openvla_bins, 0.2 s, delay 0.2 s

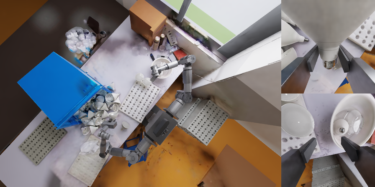R 179 -208 1299, 10 -11 99, 63 -76 -15, 48. L -332 327 1295, 19 -20 96, 98 3 -18, 32. Camera 1511, 0 -11 -99

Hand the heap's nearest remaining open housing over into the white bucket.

99 152 109 101 101 130 152 143 109 123 112 138 90 0
